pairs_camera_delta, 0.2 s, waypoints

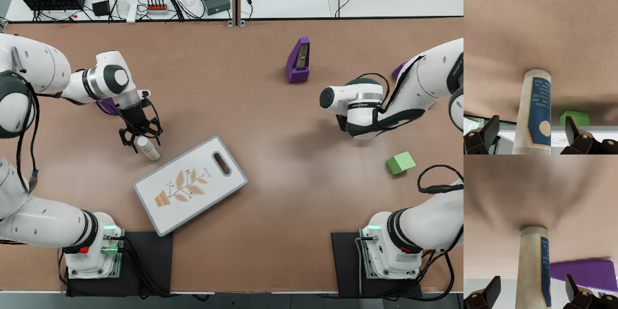R 593 -167 1083, 82 4 58, -19 -92 35, 84. L -316 -22 1044, 26 86 43, 93 -35 14, 84. Camera 1041, -2 -35 -94

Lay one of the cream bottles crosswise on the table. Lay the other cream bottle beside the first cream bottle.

R: position x=+6 y=+0 z=+5 rotation rx=-0.1 ry=-0.2 rz=+0.5 grip=-1 | L: position x=+3 y=+4 z=+4 rotation rx=+0.1 ry=+1.8 rz=+0.9 grip=-1
